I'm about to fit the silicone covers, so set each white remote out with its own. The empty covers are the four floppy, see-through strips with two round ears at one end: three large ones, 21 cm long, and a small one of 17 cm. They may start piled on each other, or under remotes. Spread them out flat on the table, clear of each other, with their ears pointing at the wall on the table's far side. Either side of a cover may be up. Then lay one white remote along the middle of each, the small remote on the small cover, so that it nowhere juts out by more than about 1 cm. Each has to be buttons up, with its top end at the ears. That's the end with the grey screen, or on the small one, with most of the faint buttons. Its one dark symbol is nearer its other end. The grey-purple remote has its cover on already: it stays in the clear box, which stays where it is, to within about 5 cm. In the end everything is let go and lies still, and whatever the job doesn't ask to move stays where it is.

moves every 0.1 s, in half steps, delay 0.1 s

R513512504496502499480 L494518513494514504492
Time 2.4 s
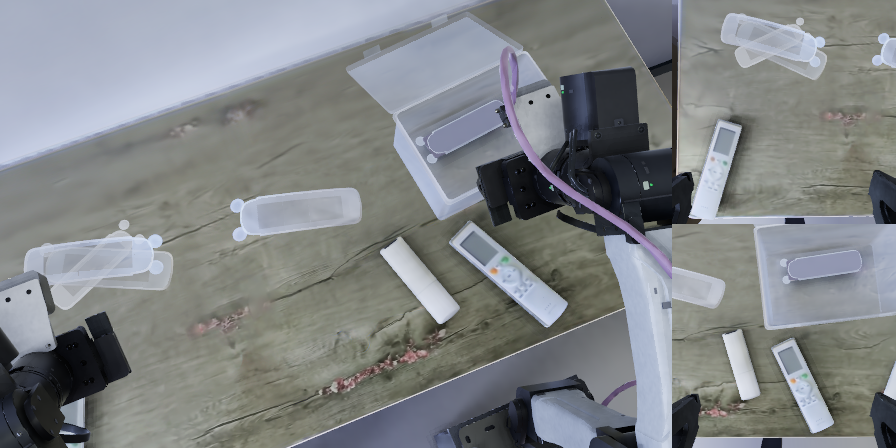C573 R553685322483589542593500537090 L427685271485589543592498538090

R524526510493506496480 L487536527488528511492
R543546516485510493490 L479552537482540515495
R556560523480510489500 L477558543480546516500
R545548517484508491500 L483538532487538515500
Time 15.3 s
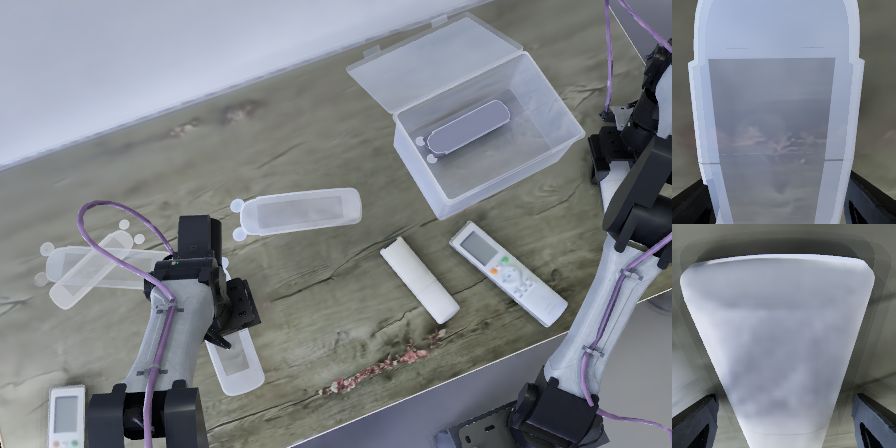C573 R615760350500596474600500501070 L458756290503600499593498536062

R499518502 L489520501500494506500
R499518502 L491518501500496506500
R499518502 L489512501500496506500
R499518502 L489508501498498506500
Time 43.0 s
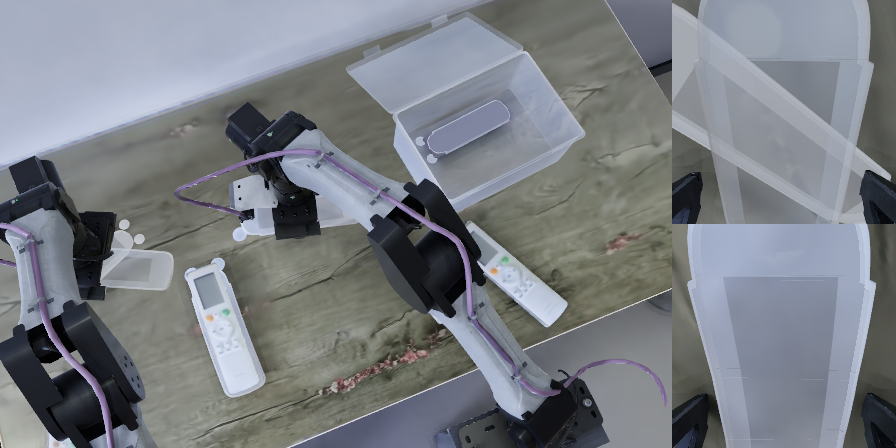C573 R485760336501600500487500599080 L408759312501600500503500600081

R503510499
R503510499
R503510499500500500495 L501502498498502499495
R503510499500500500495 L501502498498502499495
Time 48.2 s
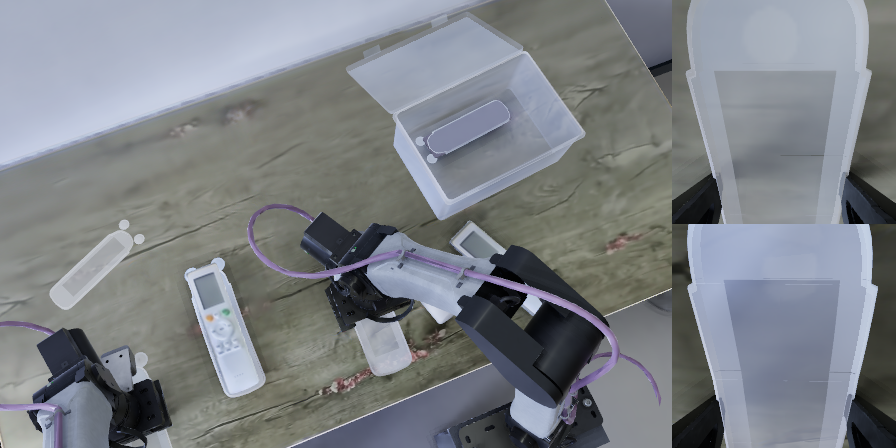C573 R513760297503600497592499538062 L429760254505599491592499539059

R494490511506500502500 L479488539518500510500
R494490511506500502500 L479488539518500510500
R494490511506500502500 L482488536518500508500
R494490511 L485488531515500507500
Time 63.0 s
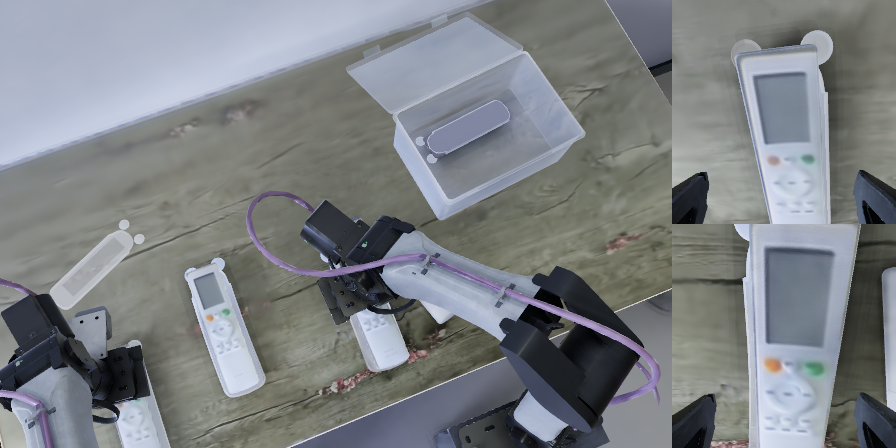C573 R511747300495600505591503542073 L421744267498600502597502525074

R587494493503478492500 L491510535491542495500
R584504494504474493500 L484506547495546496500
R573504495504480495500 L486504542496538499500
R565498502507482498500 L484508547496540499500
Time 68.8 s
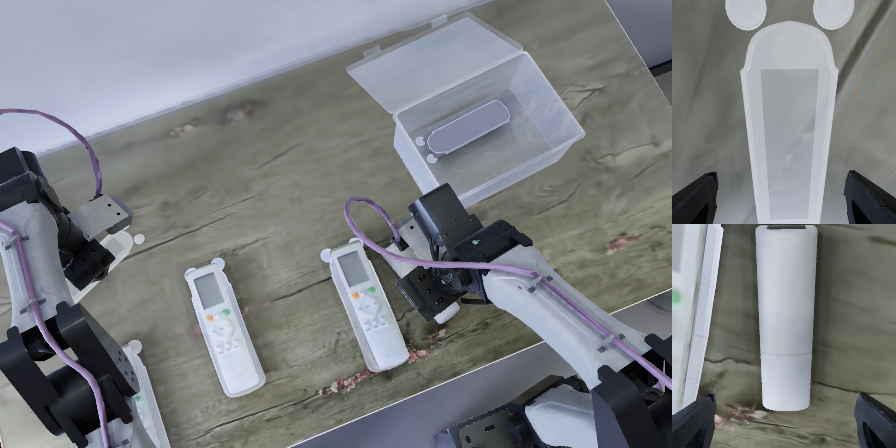C573 R536744303490599512578500563073 L404756314500600498574499433065

L507528498
L507528498
L507524498
L507518498
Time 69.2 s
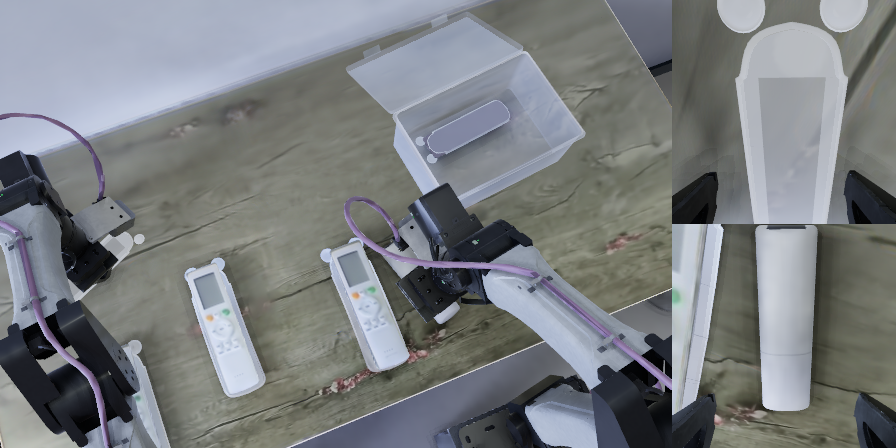C573 R536744303490599512578500563073 L404759314499600499574499433065

L507512498
L508510496
L508508496
L506510496
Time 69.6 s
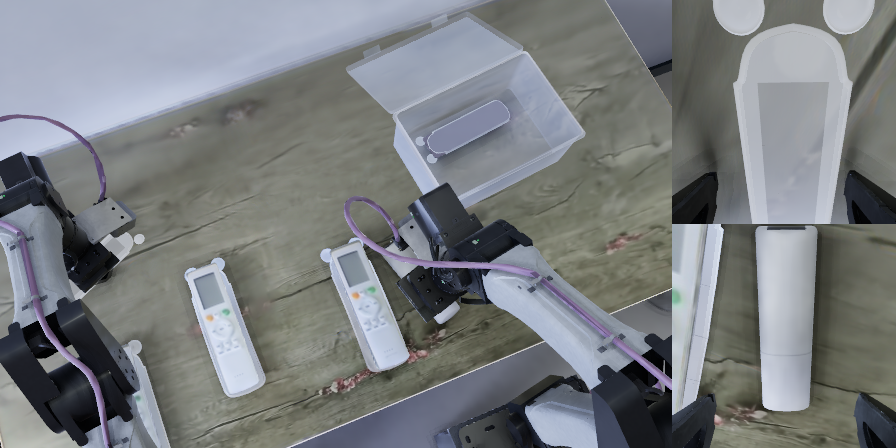C573 R536744303490599512578500563073 L404760314499600499574499433065

L506506496
L503504499
hold
hold
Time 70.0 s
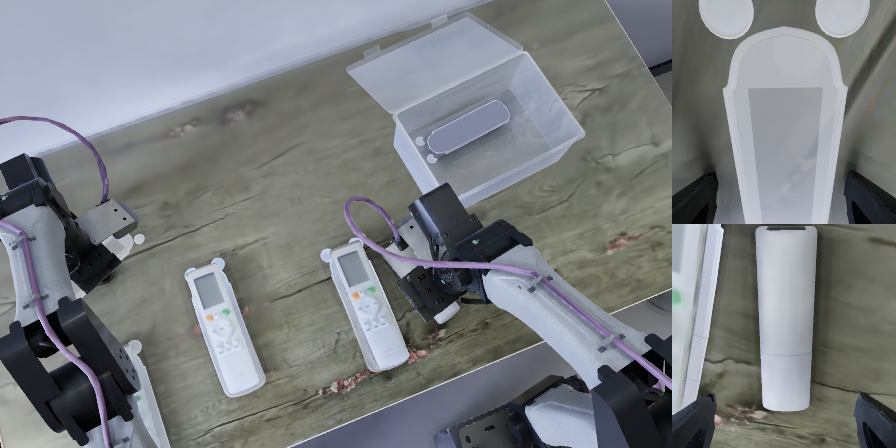C573 R536744303490599512578500563073 L405761314500600498574499433065

hold
R500520500500502500495 L501500498500500500495
R500540500500502500495 L501500498500500500495
R501554498501502498494 L503500497500500500494
R502560494501502498494 L504500495498500499494
R501552498502502501494 L504500495498500499494
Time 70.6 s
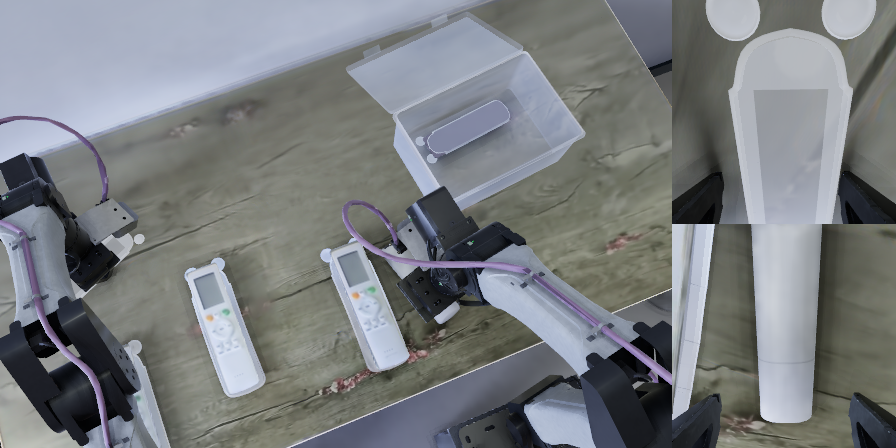C573 R536749303491599511578500562066 L404761315499600499574500433057

R499546502504502501495 L504500495498500499494
R497542503 L502500494498500499494
R497538501 L502500494498500499494
R500534500 L502500494498500499494
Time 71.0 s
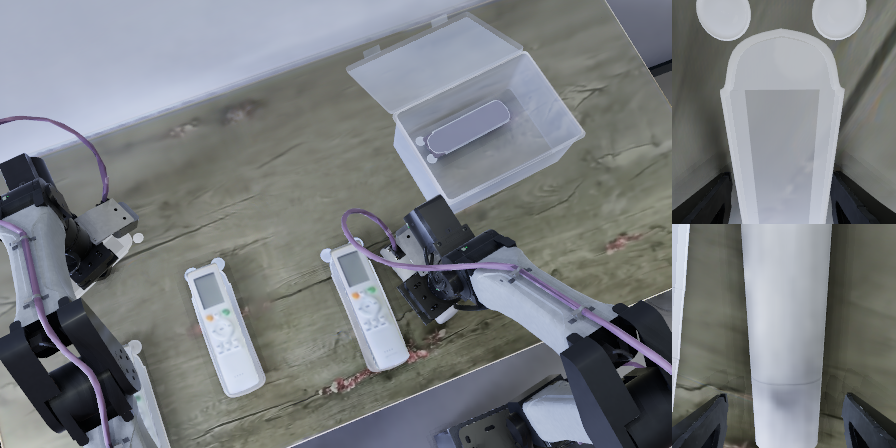C573 R536756303491599511578500562060 L405761315499600499574500433049

R501532498 L503500497498500499494
R501524496 L501500496498500499494
R502518494 L501500496498500499495
R504510493 L501500496498500499495
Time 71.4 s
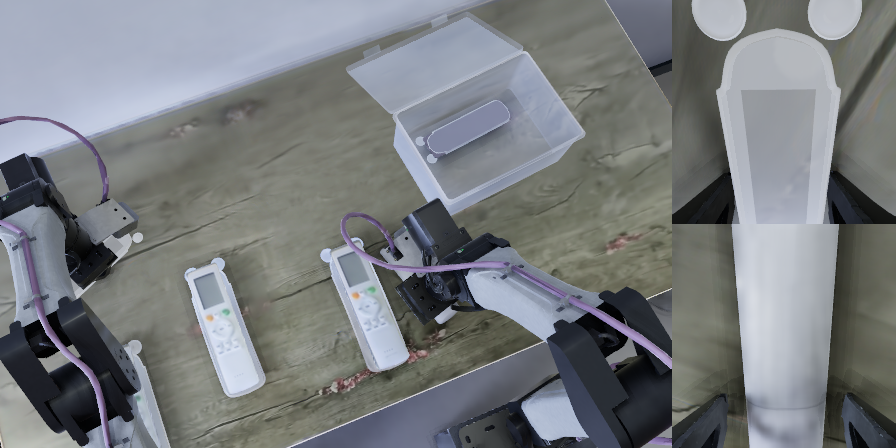C573 R536759304490599512578500562060 L405761315499600499574500433046

R505510491 L501500496498500499507
R506510487 L501472496
R506510487 L501444496
R506508489 L515418494498490499500
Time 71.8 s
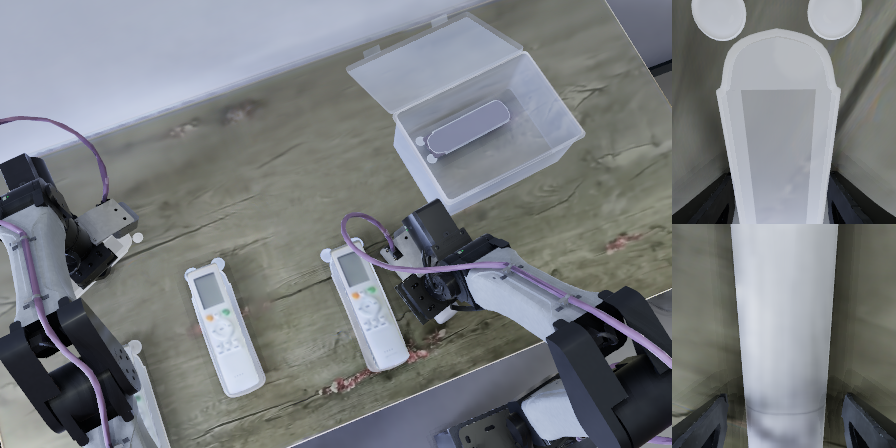C573 R536760304490599513578500562060 L405760314500600498574498433046

R503504497 L523396499503478503500
L527392501505474504500
L544398500508468507500
L559414494508462507500
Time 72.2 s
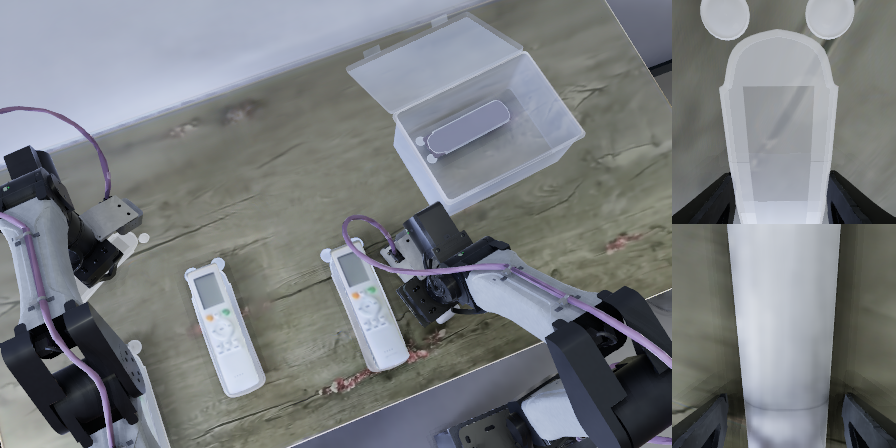C573 R536760303490599512579500561060 L410753312502600494579495438046

L564434492508462507500
L567452495508460507500
L565460501512456508500
L558464504514458509500
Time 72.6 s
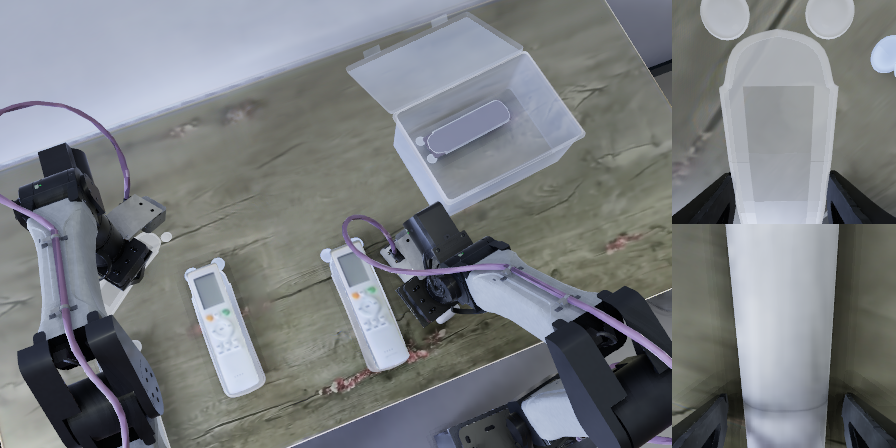C573 R536760303490599512579500561060 L423748308503600491587493452045

L560462509516456509500
L561462512518454510500
L559464511518456508500
L564464511518456508500
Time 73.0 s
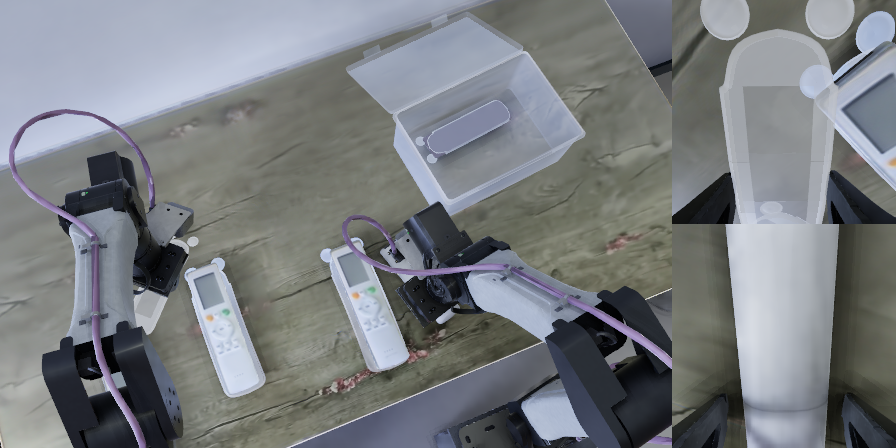C573 R536760303490599512579500561060 L436748304502599490595495468045

L566464511518454508500
L563466513516456508500
L566466511517456506500
L568468510517454506500
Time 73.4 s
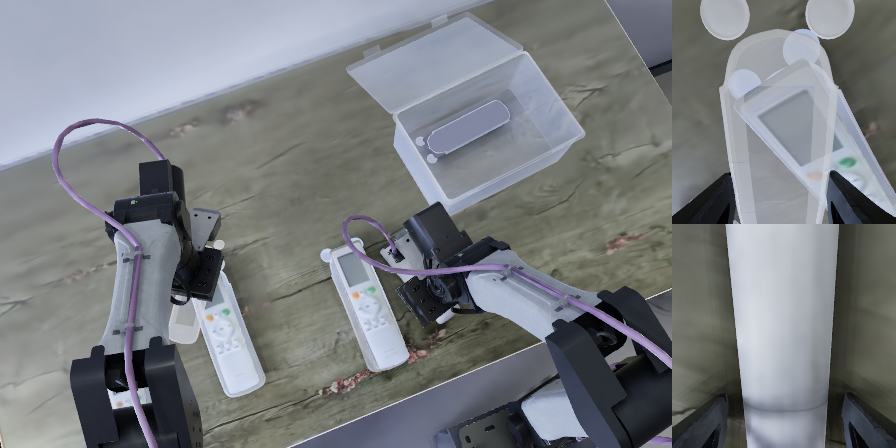C573 R536760303490599512579500561060 L449747302501600491599498485045

L565468509515454505500
L568468510515454505500
L570472511516452503500
L567474508516454503500
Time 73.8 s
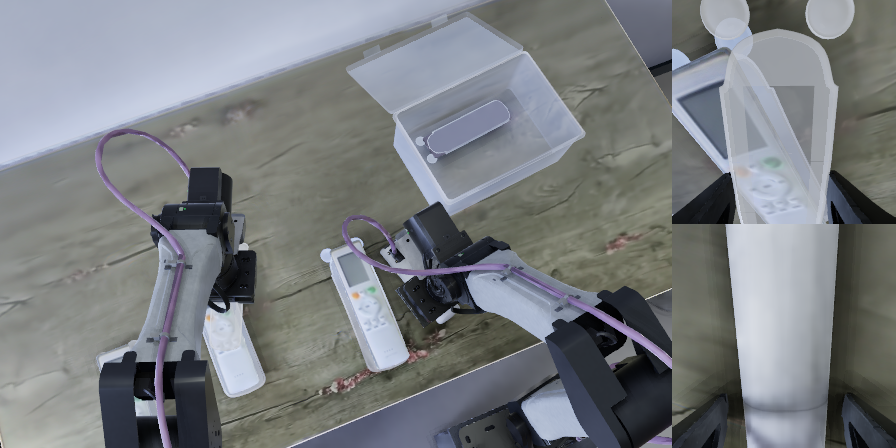C573 R536760303490599512579500561060 L462747299500600491600500503045

L566488509516454503500
L561500512516454503500
L554506514516454503500
L533514521516464501500
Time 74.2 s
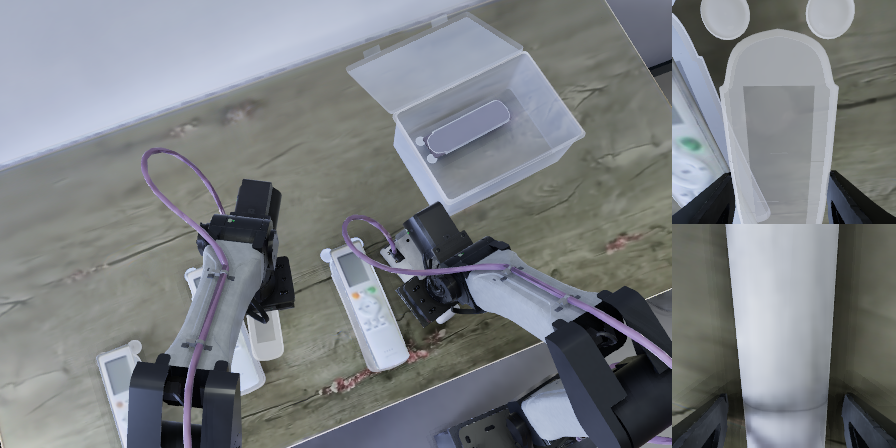C573 R536760303490599512579500561060 L474750296500600491598502521046

L514518528518472502500
L500520532516480501500
L498518531514484503500
L496516532514488503500
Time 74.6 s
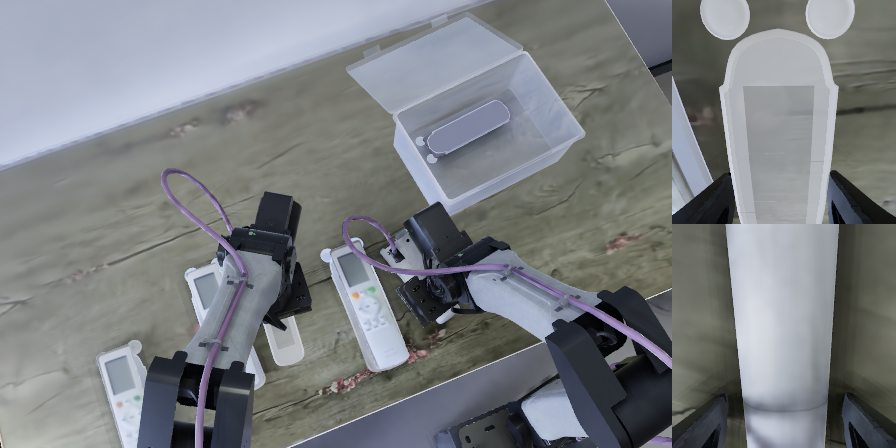C573 R536760303490599512579500561060 L477754295501600494594502533046

L495516528510492501500
L494516523509494503500
L494514523508494503500
L494514523508494503500
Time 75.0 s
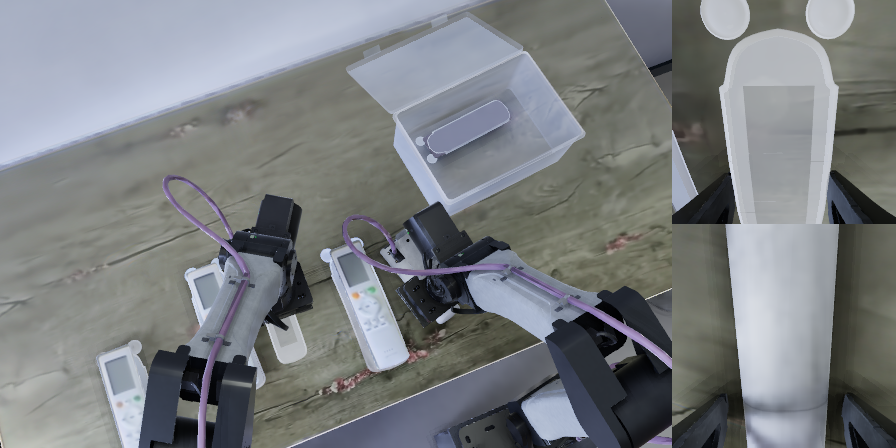C573 R536760303490599512579500561060 L478757296501600495593501536046

L494512523508494503500
L495506522508496503500
L495502522508496503500
L493498521508498503500
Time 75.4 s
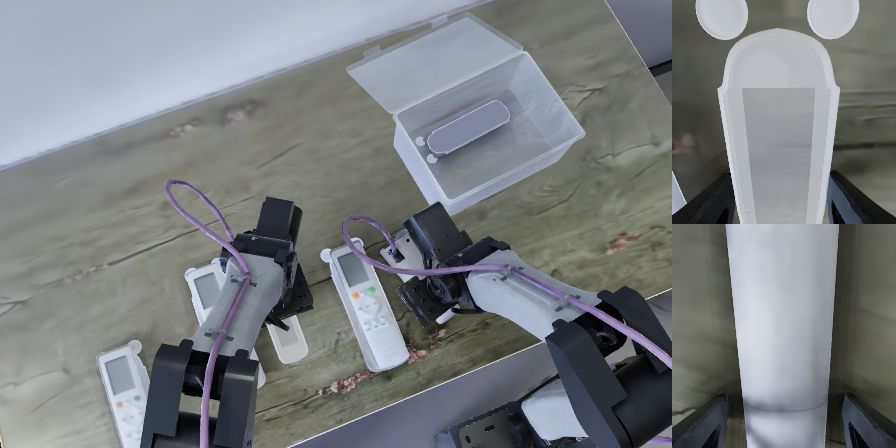C573 R536760303490599512579500561060 L478760296501600496593501537046

L494498519508498503500
L494498517508498503500
L494496519506498502500
L494496517506498502500
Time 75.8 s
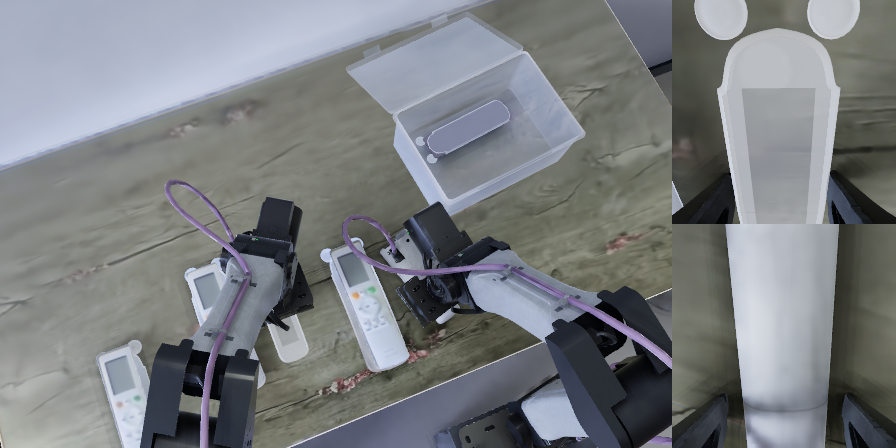C573 R536760303490599512579500561060 L478760297501600497593500538046

L496496513
L498494512
L498494512
L499496510
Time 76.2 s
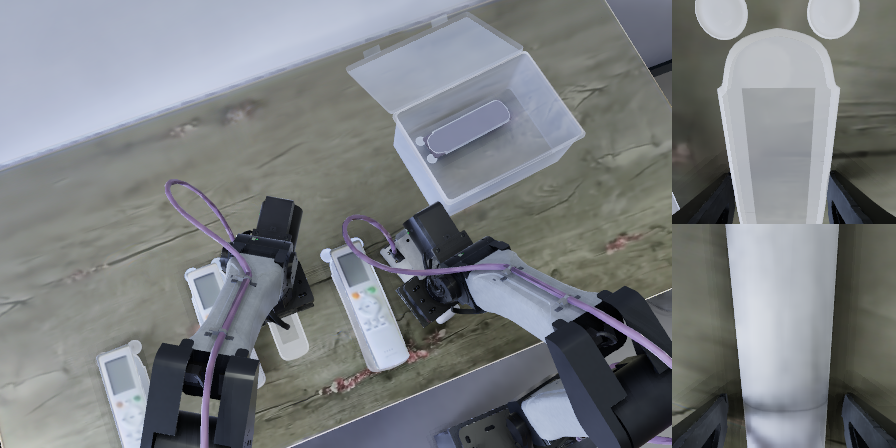C573 R536760303490599512579500561060 L478760298501600498593500538046

L498496506
hold
L496502499
hold
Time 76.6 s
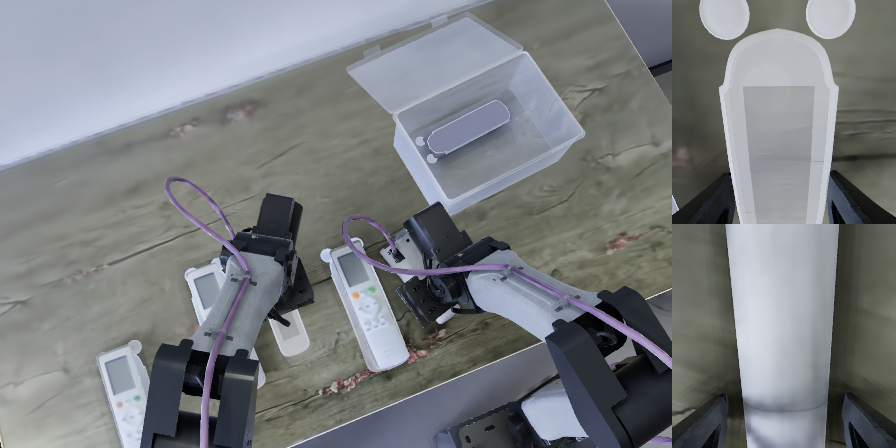C573 R536760303490599512579500561060 L478759299501600499592499538046

R501500498500498500495 L499476497499500502530
R501500498500498500495 L499450497499500502530
R501500496498498499494 L499438497506492494517
R501500496498500499494 L499434497515484488500
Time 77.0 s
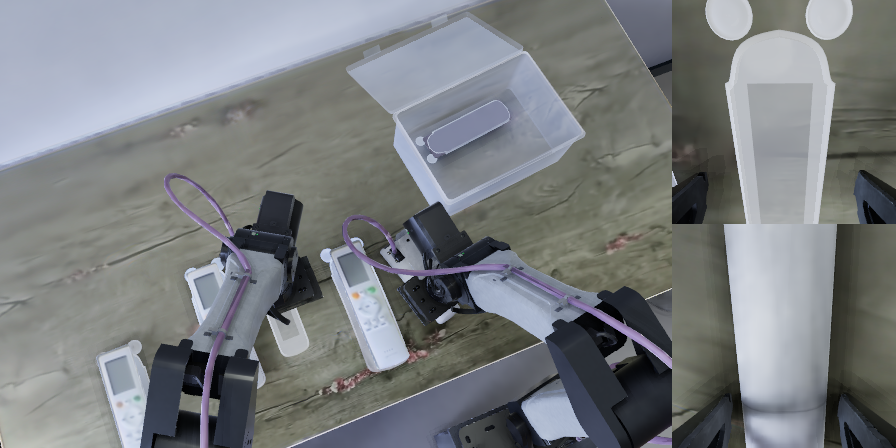C573 R536760304490599513579500561056 L478758299500600498592500538075

R501500496498500499494 L499438496523476480500
R501500496498498499494 L502448494527470475500
R501500496498498499494 L506458500528470472500
R499500497498500499494 L510462508531470470500
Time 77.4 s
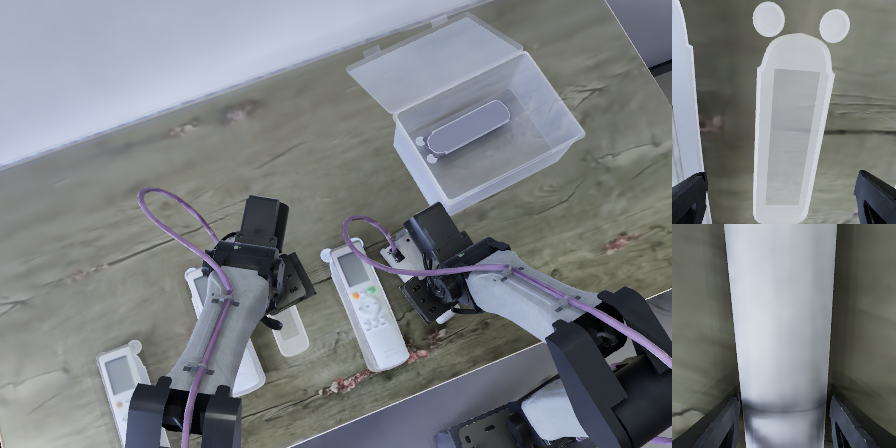C573 R536760304490599513579500561046 L476750298505600508587492548075

R499500497500500500494 L511460512534470467500
R498500499500500500494 L511456516537470466500
R498500499500500500495 L511454518537472464500
R498500499500500500495 L512452521537472464500
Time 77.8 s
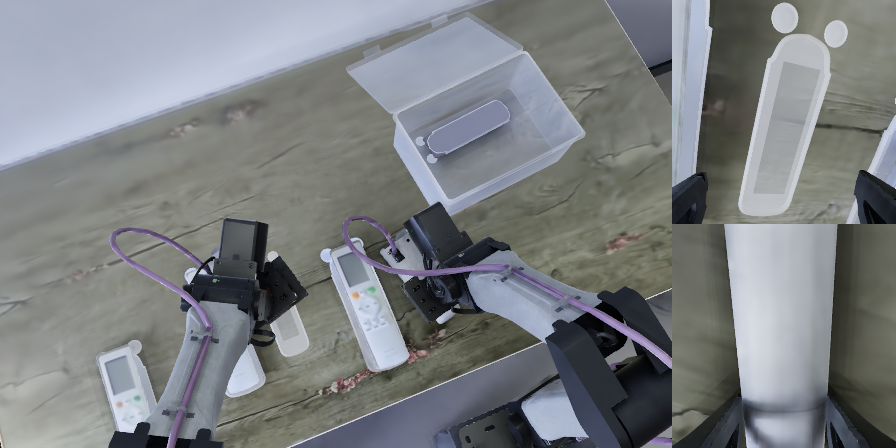C573 R536760304490599513579500561043 L475748296513597520578478558075

R498500499500500500507 L512452521537474464500
L512450521538476462500
R498470499 L512448521540478461500
R498440499 L510446522540478461500
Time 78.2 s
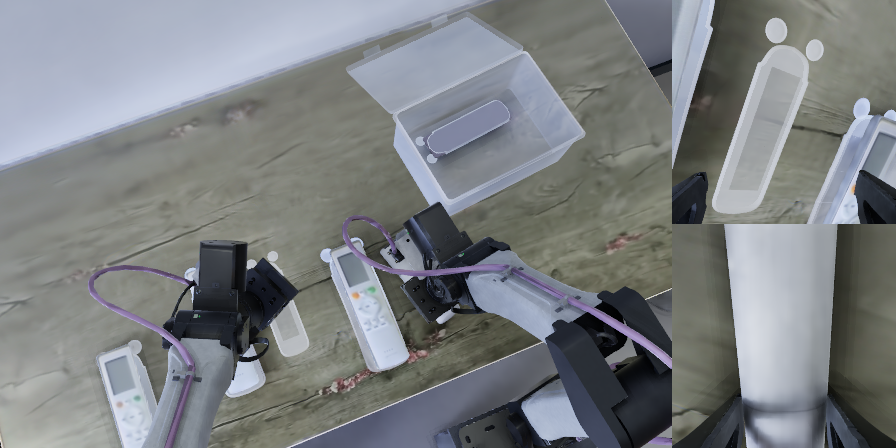C573 R536760304490599513579500561042 L475744297522591536564459565075

R497440501 L512454521533486471500
R485428508494504517500 L511450523533488469500
R478426503485508531500 L511448523536488468500
R465420499475510542500 L508444515540486463500
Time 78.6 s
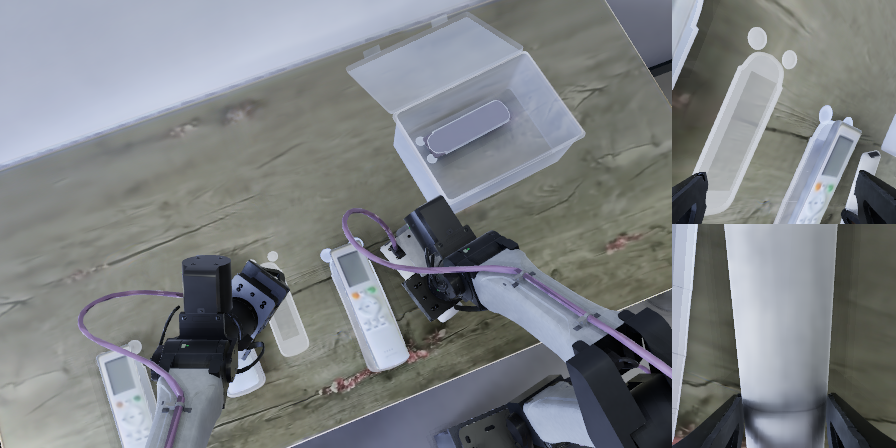C573 R536754303490599512579500562042 L475740298529582549550443565075

R452414499473512548500 L507438517542486461500
R437418492470508551500 L508432520545490460500
R430422487470508553500 L508428521547492459500
R429426485465510554500 L508424520549494459500
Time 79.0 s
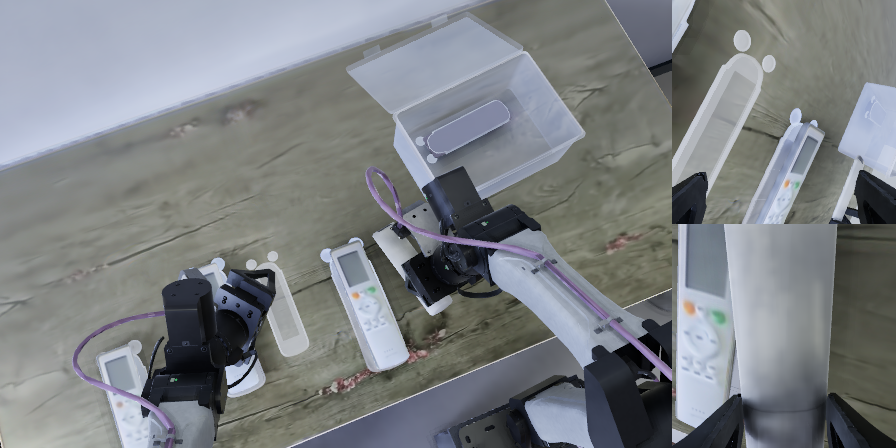C573 R530742303470595501580525555042 L473737297536568564531427561075

R427430486463512553500 L508420520551496460500
R425428490463512553500 L511414518553498461500
R423424491463512553500 L509410518555502461500
R424420494463510555500 L508406515555506461500
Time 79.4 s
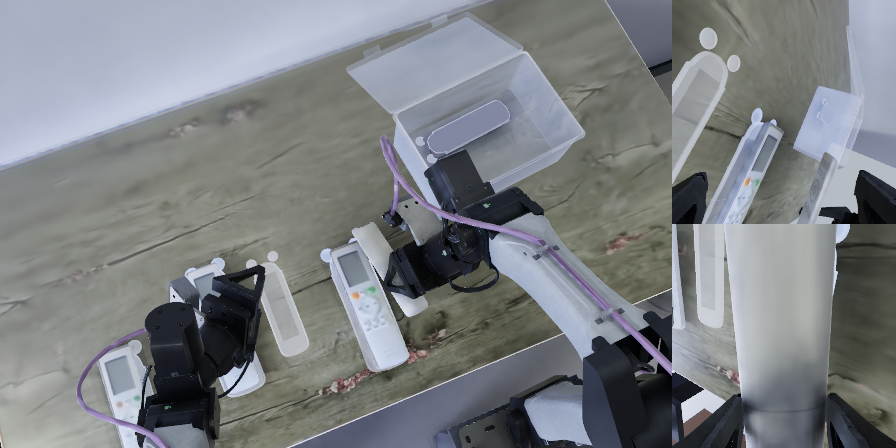C573 R521734301450585487574550545042 L473733298541550576511414550075

R423418496461510554500 L506404513557508462500
R423416496461508554500 L508406509556512464500
R423414496459508554500 L511406504556516466500
R423412496459504554500 L512398502559520469500
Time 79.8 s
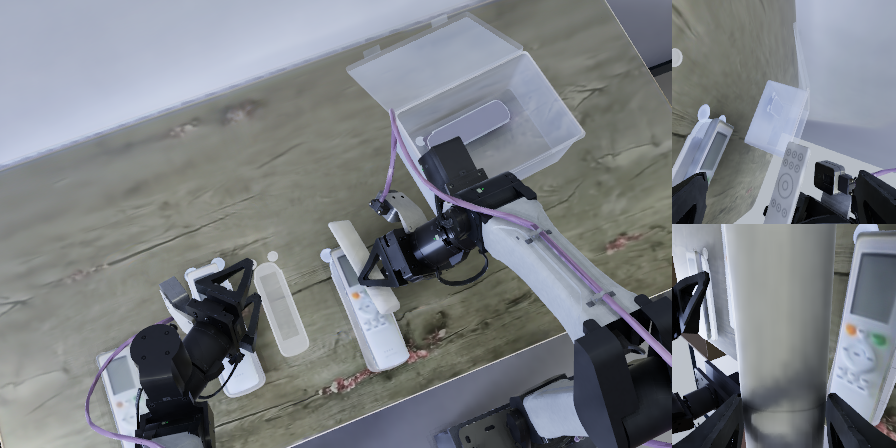C573 R513727300434572477565569532042 L471728300546530584495407537075

R423410498461504554500 L511390497562522472500
R421408497460500556500 L516386497555522480500
R423404498462500557500 L523384495548520489500
R432412503468498551500 L527398494539518496500
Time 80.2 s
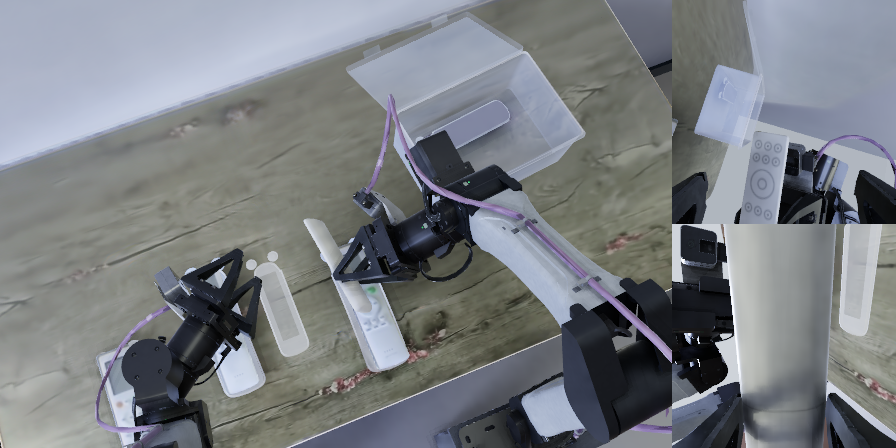C573 R502718298420549466548587511042 L471719303552505585478404519075

R446422505476498541500 L527424496531514502500
R460436506482498534500 L525444494524510504500
R468446506487498527500 L525456494520510504500
R475454504490496524500 L521458494518508504500
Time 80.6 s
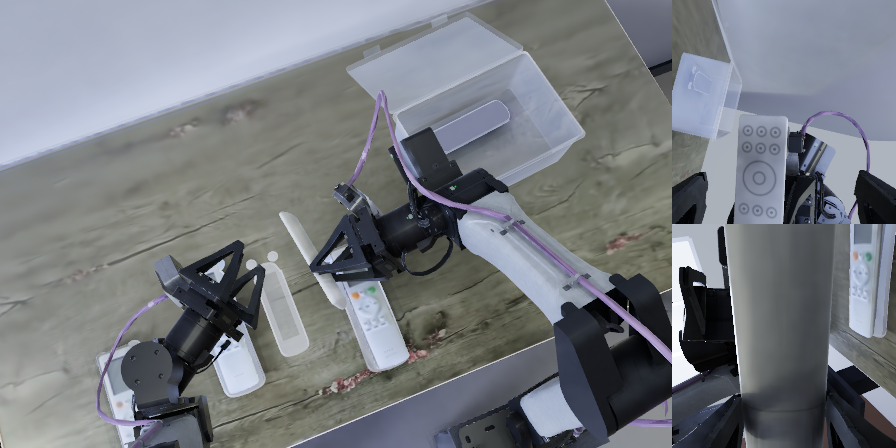C573 R495711299413532462535594500042 L473713304555497583476404513075

R478458501491496522500 L516458495519506506500
R479462499491496522500 L518462496517504506500
R482464498491496520500 L518462496517504506500
R485464499496496520500 L514462496517504506500
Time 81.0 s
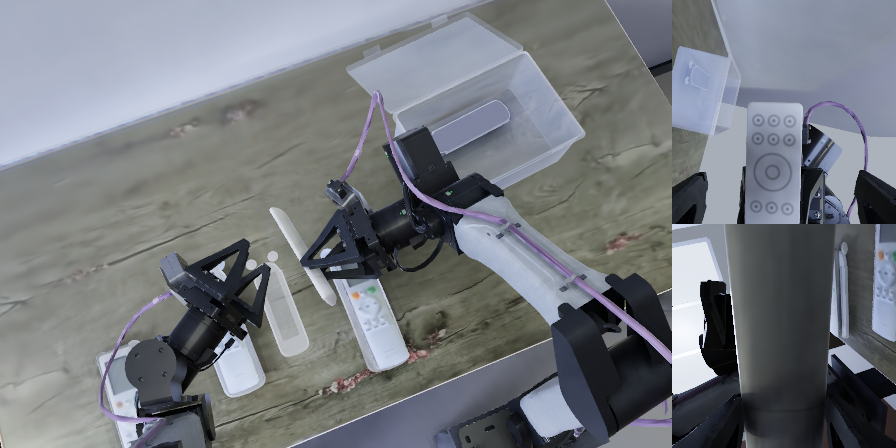C573 R492709299411526461530595494042 L474712304557497582476404513075

R489462501501494517500 L510462495517504506500
R494466500503494516500 L508464494517502506500
R496468499504494514500 L509466492515502505500
R496468501504494514500 L509466492515504505500
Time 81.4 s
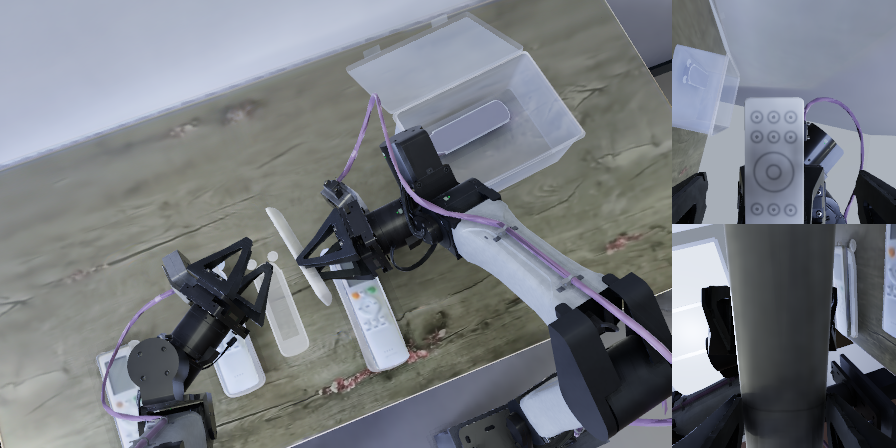C573 R491708299411523461529595491042 L475712305557496582476404512075

R496468501506494515500 L507466492515504505500
R496472501506496513500 L506472494515504505500
R497478503505498510500 L506480496511502504500
R497484503504498506500 L505486497507502504500
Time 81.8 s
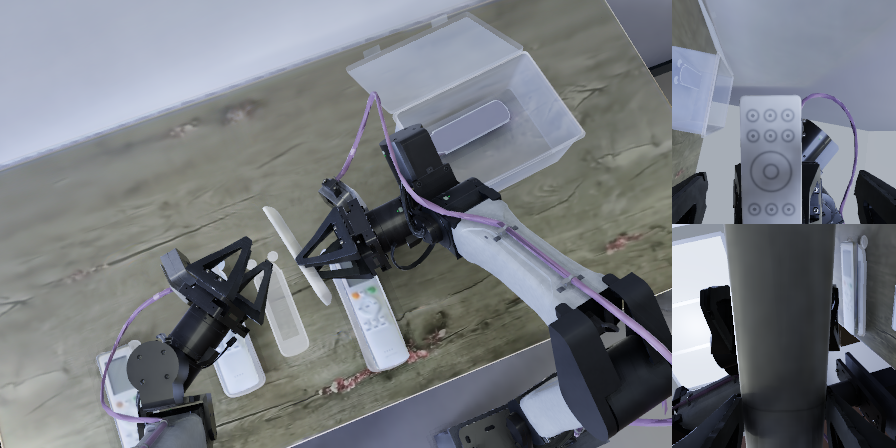C573 R491706299411519459525597492042 L475709304557493582477403508075

R499488502 L503492497
R500492500 L501496498
hold
R503506497 L500506500
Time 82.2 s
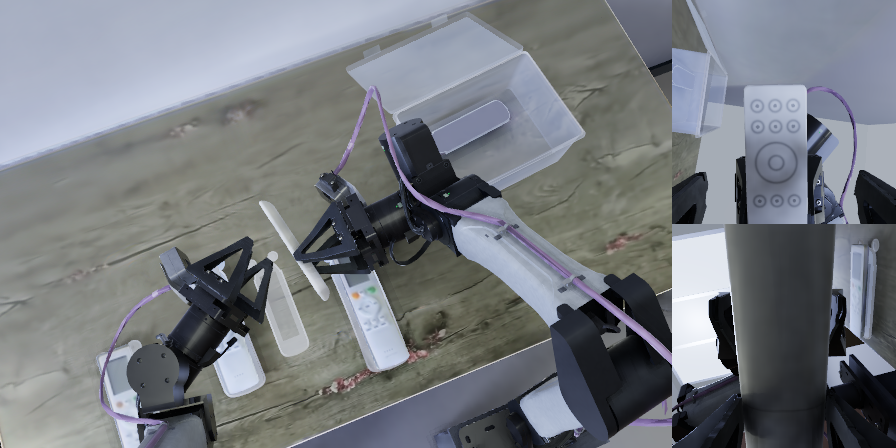C573 R490704299411518459522597494042 L476707304557491581478402505075

R503504497 L500506500
R503504499 L500506500
L499506502
L499504502
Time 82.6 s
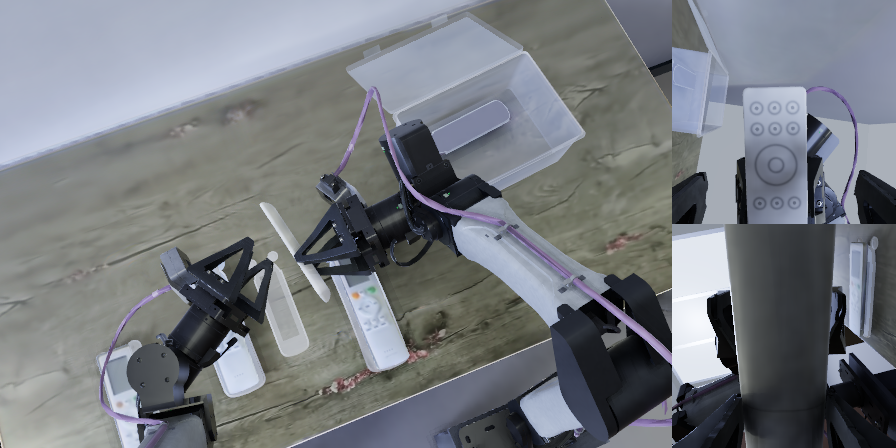C573 R490704299411518459523597493042 L476707304558492581479402505075

hold
hold
hold
hold
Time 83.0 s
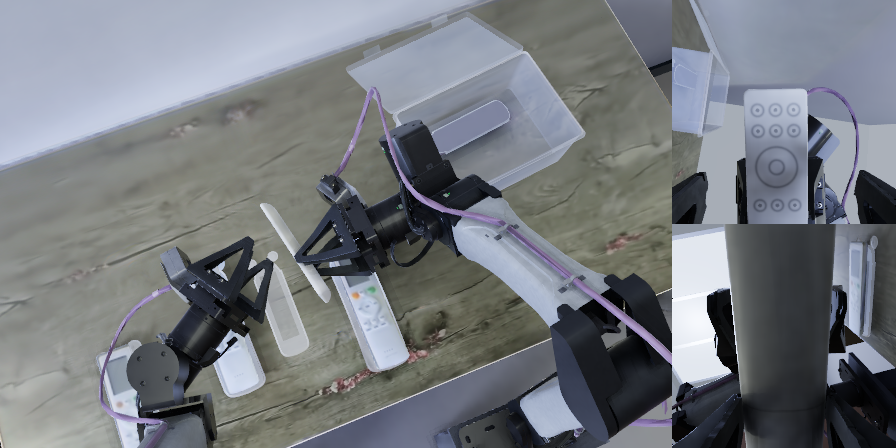C573 R490704299411518459523597493042 L476707304558492581479402506075

hold
L513502506501500498495
L523500514501500498495
L530500518500500500494
L521498520500496500494
L513502519500494500494
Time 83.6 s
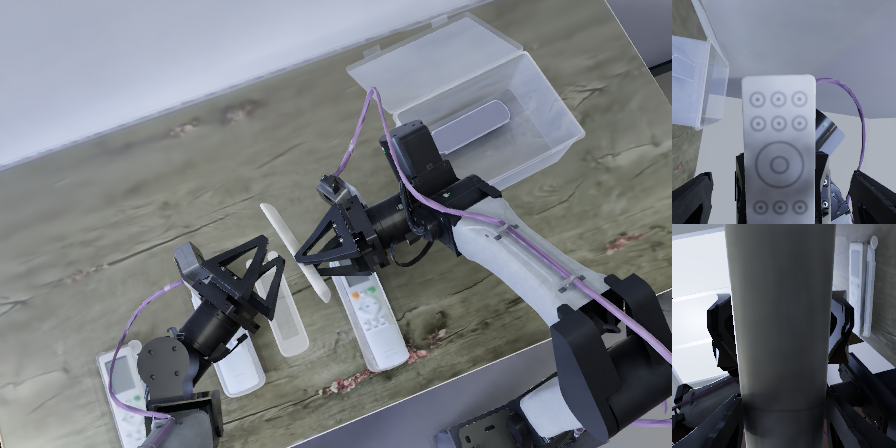C573 R490704299411518459523597493042 L480707305561492579479402506068

L509506518498492499494
L507508517498494499500
L508508515498494499500
L508506515498494499500
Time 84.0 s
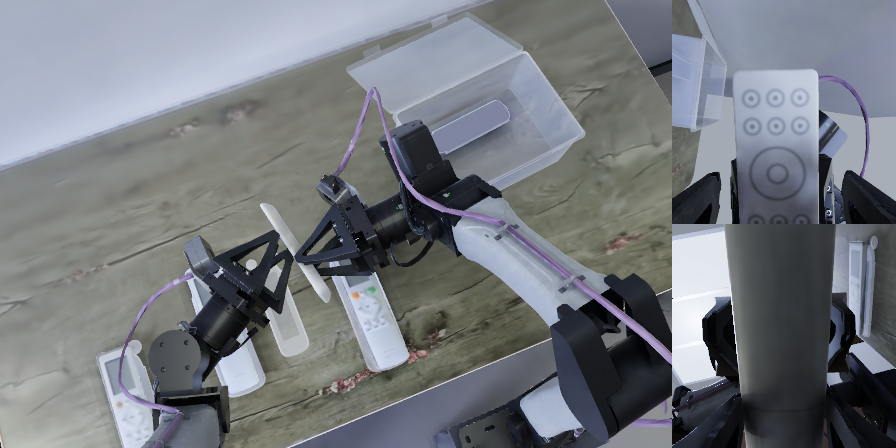C573 R490704299411518459523597493042 L483706306561492579479402506062

L506506513498494499500
L501506511498494499500
L495508509498494499500
L495508509498494499500
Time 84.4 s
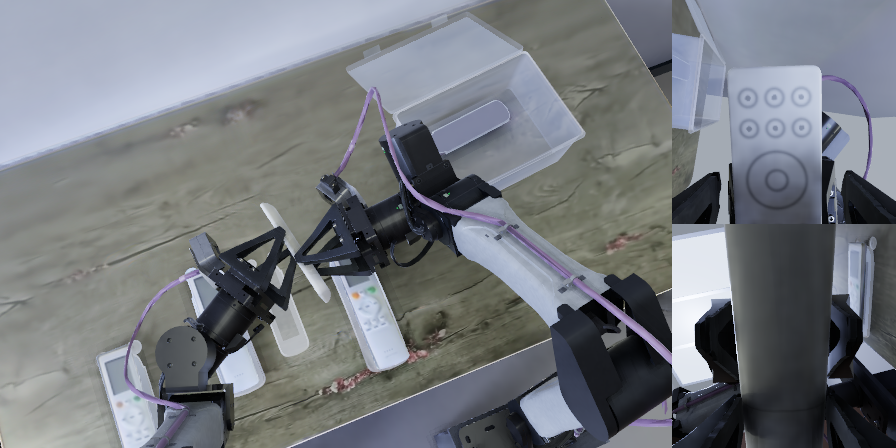C573 R490704299411518459523597494042 L485706308560491579479402505062

L496508507
L496506507
L496504505
hold
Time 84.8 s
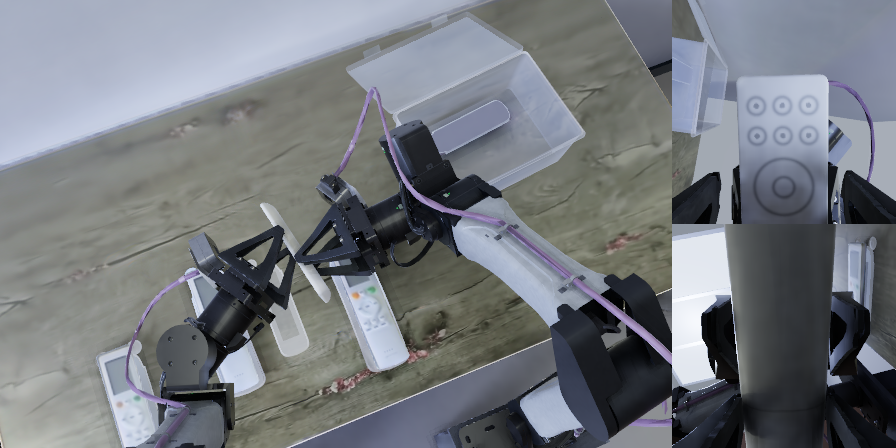C573 R490704299411518459523597494042 L484707308559492580479402506062

hold
hold
hold
hold
